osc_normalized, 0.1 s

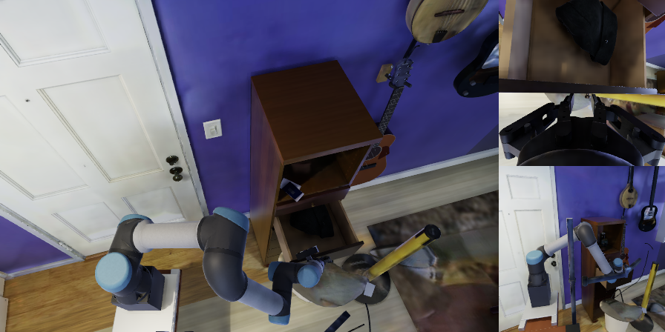R 763 118 -136, 34 41 -85, 86 23 45, 33. Camera 446 -258 1325, 1 51 -86, 100 -1 0

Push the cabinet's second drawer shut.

[-0.010, 0.035, 0.000, 0.014, 0.000, 0.011, 0.22]
